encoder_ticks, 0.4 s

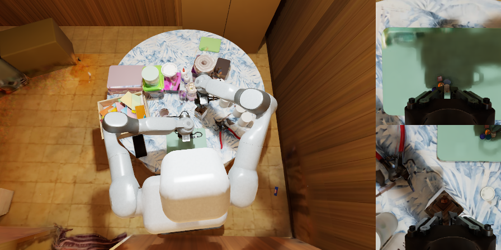R joints 49 68 -113 78 -3 40 -42, 539 -155 141, 0 -1 -100, 0 100 -1, 14. L joints -23 -76 85 -98 14 -2 66, 356 -31 76, 0 0 -100, -1 100 0, 12. Camera 19 -28 1360, 32 -2 -95, -10 -99 -1
2603,2817,761,2934,2015,2506,1567,14,1787,1182,3010,935,2206,2021,2801,12

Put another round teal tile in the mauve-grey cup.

2609,2815,762,2936,2019,2509,1565,14,1777,1185,3002,928,2196,2019,2810,7
